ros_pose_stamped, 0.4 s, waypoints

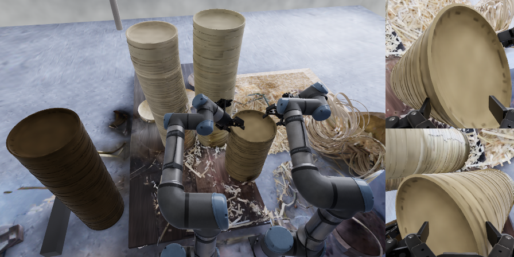R 536 -356 434, 16 57 -81, -33 -74 -59, 88. L 509 -167 432, -5 -69 -72, -46 -62 63, 88. Camera -244 202 1320, 67 -11 -74, -16 -99 0
right_pose: {position: {x: 0.5363, y: -0.3556, z: 0.4343}, orientation: {x: -0.933, y: 0.184, z: -0.022, w: 0.310}}
right_gripper: {position: 0.0876}
left_pose: {position: {x: 0.5085, y: -0.1672, z: 0.4318}, orientation: {x: 0.897, y: -0.231, z: 0.068, w: 0.370}}
left_gripper: {position: 0.0876}

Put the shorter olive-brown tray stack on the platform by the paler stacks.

right_pose: {position: {x: 0.5337, y: -0.3644, z: 0.4343}, orientation: {x: -0.932, y: 0.186, z: -0.022, w: 0.310}}
right_gripper: {position: 0.0875}
left_pose: {position: {x: 0.5079, y: -0.1710, z: 0.4320}, orientation: {x: 0.897, y: -0.233, z: 0.068, w: 0.371}}
left_gripper: {position: 0.0875}
